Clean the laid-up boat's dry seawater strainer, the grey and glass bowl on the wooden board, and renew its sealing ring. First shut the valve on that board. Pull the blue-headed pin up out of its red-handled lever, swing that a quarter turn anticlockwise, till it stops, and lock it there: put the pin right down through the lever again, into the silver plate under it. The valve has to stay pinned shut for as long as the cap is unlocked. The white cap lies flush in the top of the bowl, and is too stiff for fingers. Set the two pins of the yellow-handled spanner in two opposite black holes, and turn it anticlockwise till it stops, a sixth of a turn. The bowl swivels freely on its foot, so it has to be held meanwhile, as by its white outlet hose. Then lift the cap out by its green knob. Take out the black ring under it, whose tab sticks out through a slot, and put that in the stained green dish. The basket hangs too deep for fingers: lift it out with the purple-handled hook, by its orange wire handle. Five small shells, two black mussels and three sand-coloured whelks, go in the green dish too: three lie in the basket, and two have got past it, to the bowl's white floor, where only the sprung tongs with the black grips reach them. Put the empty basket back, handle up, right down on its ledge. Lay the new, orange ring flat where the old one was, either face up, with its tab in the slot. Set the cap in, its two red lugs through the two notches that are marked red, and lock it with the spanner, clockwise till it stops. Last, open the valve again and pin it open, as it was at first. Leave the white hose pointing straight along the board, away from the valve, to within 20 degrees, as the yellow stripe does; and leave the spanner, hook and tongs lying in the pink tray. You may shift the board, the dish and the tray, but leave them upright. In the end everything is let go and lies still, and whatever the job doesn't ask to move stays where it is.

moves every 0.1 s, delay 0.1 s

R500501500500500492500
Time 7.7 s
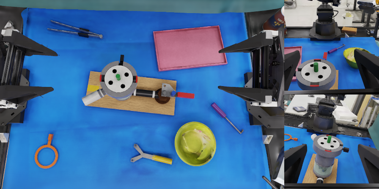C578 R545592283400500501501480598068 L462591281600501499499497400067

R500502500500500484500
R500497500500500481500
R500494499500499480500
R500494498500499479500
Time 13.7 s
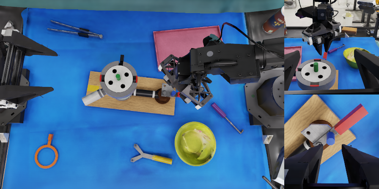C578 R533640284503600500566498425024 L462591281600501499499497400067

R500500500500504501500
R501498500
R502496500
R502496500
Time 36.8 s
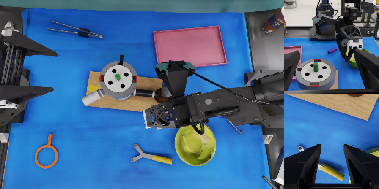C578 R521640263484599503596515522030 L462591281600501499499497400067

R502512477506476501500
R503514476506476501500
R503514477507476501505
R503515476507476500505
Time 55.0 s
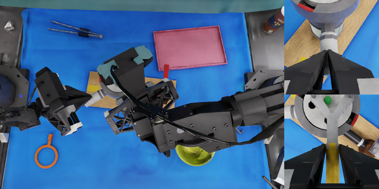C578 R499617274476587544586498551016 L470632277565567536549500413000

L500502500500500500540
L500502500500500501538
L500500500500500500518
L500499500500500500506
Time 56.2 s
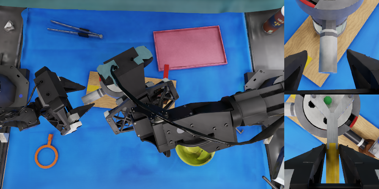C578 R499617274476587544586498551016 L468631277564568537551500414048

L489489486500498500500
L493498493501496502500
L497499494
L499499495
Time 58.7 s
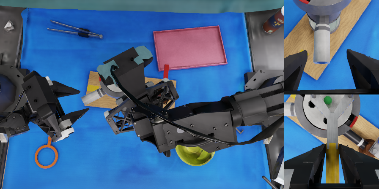C578 R499617274476587544586498551016 L467629274565567535548499412048

L503510508
L502511508
L502511509
L502511508501499502500
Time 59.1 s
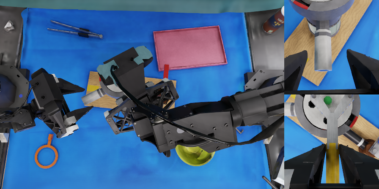C578 R499617274476587544586498551016 L469630275566567534546500411048

L501508506
L500505504500499500500
L500502503
L499502504
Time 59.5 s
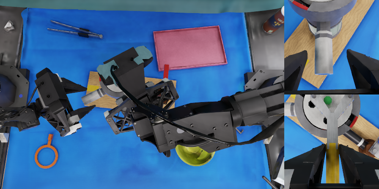C578 R499617274476587544586498551016 L470632276566567535547500412048

L498503504
L498504504
L498504504
L498503504
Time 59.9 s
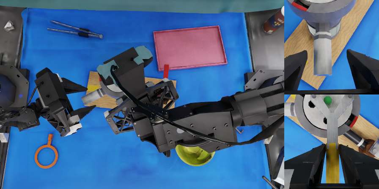C578 R499617274476587544586498551016 L470632276566567534547499412048

L498502503500500501460
L499502502500500501460
L499501501500500500466
L500500500500500500485
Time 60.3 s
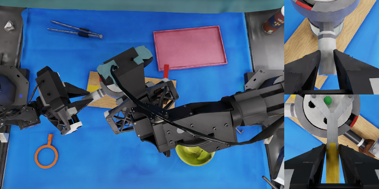C578 R499617274476587544586498551016 L470632277566567535547499412011

L499502500500500501494
L499503500
L499503500
L499502500
L499502500
L499502500
L499502500
L499502500
L499502500
L499502500
L499502500
L499502500
L499502500
L499502500
L499502500
L499502500
L499502500
L499502500
hold
L499502500500500501540
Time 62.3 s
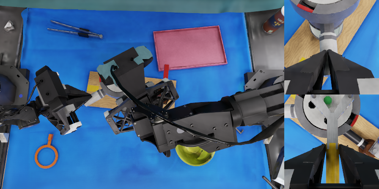C578 R499617274476587544586498551016 L470632277566567535547500412000

L499502500500500501540
L499502500500500501538
L499502500500499501518
L501498500500500499506
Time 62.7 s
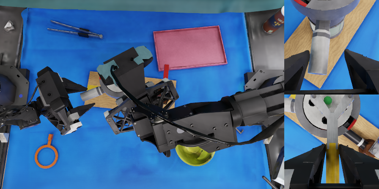C578 R499617274476587544586498551016 L470633277565568535547500412045

L501497500
L501497500
L501498500
hold
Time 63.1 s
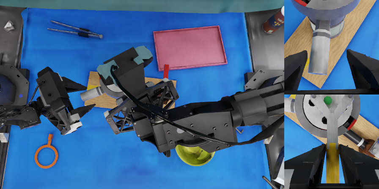C578 R499617274476587544586498551016 L470633277565568535547501412048

hold
L492486491499498498500
L483474483497497497500
L484479481499497498500
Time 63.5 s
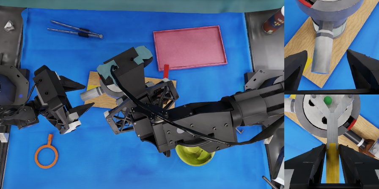C578 R499617274476587544586498551016 L468631277565567536549500413048

L490490484500497500500
L494499490501496502500
L497500493501497502500
L500500493
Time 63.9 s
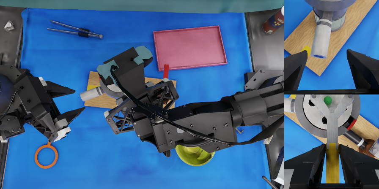C578 R499617274476587544586498551016 L464628274563567540553500415048

L502499494
L502499495
L502499494
L502499494
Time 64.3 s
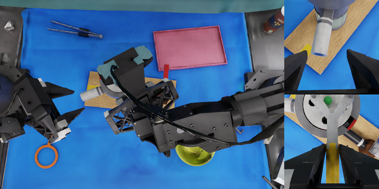C578 R499617274476587544586498551016 L463628273562567541554501416048

L501499495
L501499498
hold
hold
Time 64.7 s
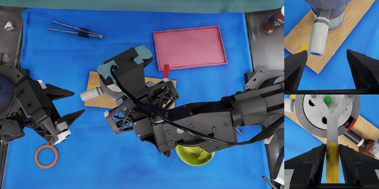C578 R499617274476587544586498551016 L464627272562567540554501416048

hold
L502504507500506500500
L503507514500512500500
L503511520501513501500
L503513521501510502500
L501512515501507502500
